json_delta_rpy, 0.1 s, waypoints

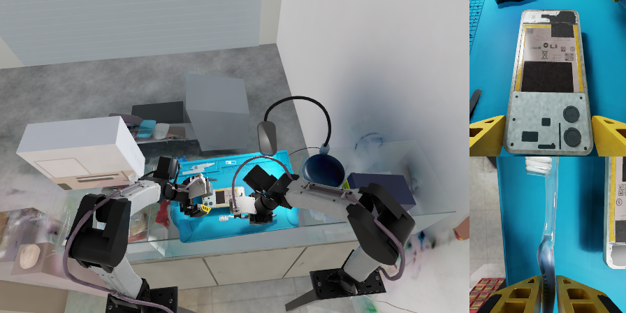R 220 -44 45, 2 37 -93, 100 -1 2, 10. L 303 102 38, 5 -73 -68, -100 -3 -4, 69. Camera -88 20 909, 53 -3 -84, -10 -99 -2

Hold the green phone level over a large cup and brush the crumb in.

{"right": {"position": {"x": -5.3, "y": -5.7, "z": -18.4}, "rotation": {"roll": -0.6, "pitch": 2.0, "yaw": 0.5}, "grip": 0.05}, "left": {"position": {"x": -11.7, "y": 1.2, "z": -21.5}, "rotation": {"roll": -1.2, "pitch": 4.2, "yaw": 0.0}, "grip": 0.60}}
